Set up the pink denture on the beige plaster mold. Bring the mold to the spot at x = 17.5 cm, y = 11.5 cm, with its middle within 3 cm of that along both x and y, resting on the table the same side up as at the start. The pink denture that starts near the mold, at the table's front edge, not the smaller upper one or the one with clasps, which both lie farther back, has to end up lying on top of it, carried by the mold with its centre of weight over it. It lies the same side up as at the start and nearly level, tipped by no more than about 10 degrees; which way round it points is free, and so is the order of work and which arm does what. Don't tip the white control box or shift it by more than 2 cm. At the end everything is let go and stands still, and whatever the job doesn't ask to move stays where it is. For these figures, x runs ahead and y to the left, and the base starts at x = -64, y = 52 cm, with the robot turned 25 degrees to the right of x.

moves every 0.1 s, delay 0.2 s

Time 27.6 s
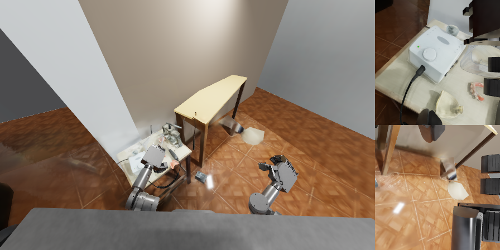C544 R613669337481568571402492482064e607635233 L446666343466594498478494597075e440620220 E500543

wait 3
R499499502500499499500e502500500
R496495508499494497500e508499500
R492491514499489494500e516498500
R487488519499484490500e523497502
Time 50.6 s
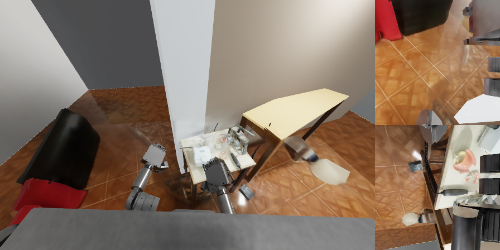C544 R539666320543588517474531408060e567621201 L447665342466594498478494597076e440620219 E500543

done
